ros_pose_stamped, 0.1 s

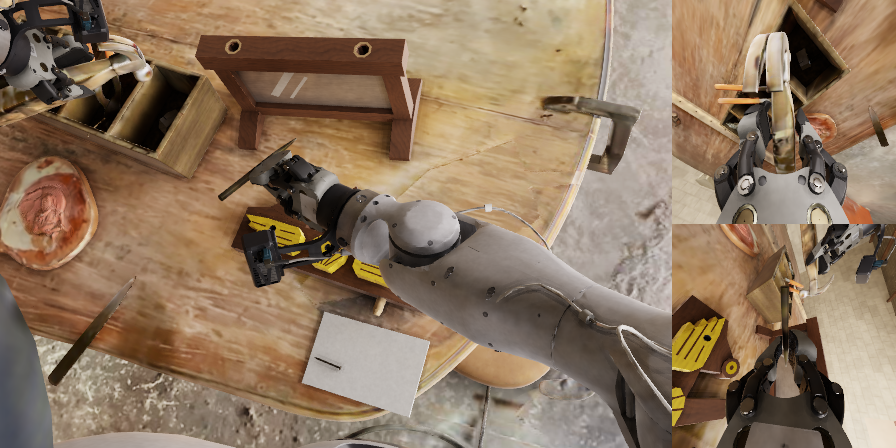R 431 181 145, 29 95 -14, 42 1 91, 8. L 497 455 201, 30 -3 -95, -83 -51 -24, 32. Camera 179 -161 851, 26 30 -92, 27 -94 -23
right_pose: {position: {x: 0.4313, y: 0.1809, z: 0.1453}, orientation: {x: -0.263, y: -0.709, z: -0.653, w: 0.039}}
right_gripper: {position: 0.0080}
left_pose: {position: {x: 0.4965, y: 0.4549, z: 0.2005}, orientation: {x: -0.858, y: 0.491, z: -0.139, w: 0.061}}
left_gripper: {position: 0.0317}

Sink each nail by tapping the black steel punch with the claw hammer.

right_pose: {position: {x: 0.4315, y: 0.1809, z: 0.1455}, orientation: {x: -0.263, y: -0.709, z: -0.653, w: 0.039}}
right_gripper: {position: 0.0000}
left_pose: {position: {x: 0.5040, y: 0.4731, z: 0.1797}, orientation: {x: -0.862, y: 0.484, z: -0.132, w: 0.069}}
left_gripper: {position: 0.0000}
